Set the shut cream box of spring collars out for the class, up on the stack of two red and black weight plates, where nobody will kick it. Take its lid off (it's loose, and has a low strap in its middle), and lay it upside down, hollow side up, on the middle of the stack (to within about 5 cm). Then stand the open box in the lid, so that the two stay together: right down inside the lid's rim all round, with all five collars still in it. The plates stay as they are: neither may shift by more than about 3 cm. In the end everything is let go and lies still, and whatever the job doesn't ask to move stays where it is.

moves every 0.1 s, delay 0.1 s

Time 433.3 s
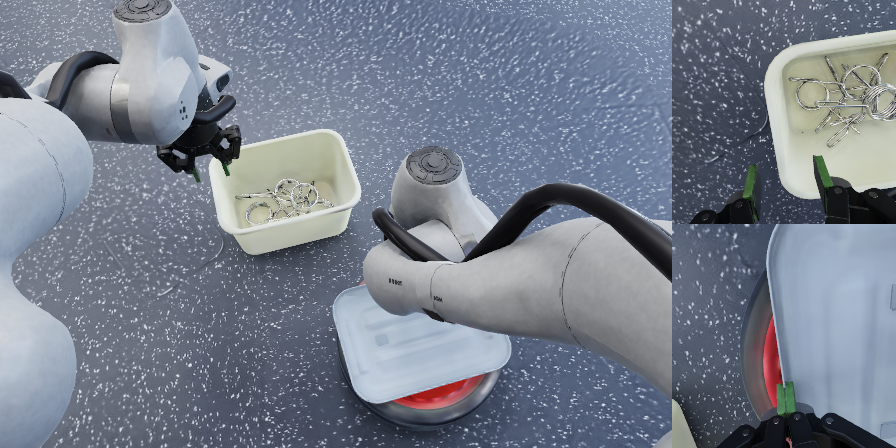C562 R534714336500600500526500403001e573578250 L447690375501600501597499525048e433579264

L496500500
R502499500 L496500500
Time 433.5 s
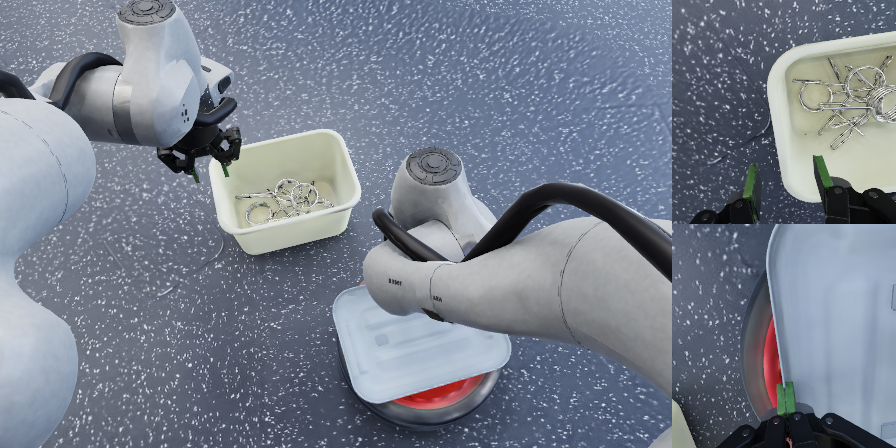C562 R534714336500600500526500403001e573578250 L447689376501600501597499525048e433579264

R502499500 L496501499
R502499500 L496501499
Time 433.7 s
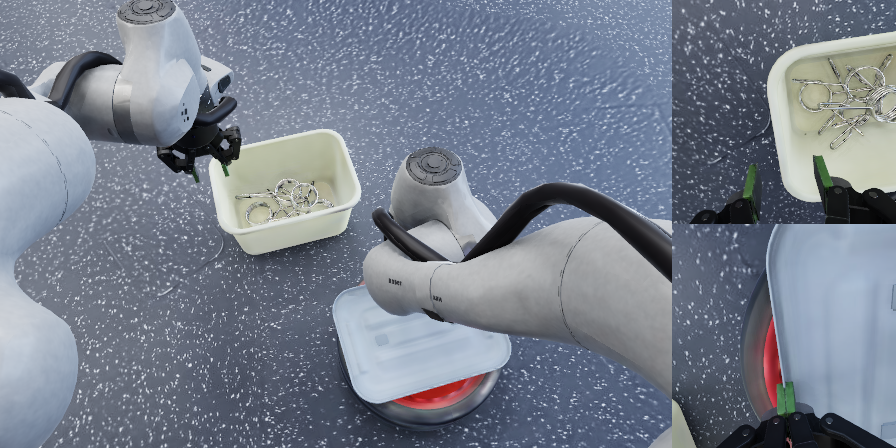C562 R534714336500600500526500403001e573578250 L446689375500600500597500525048e433579264

L498501500
hold
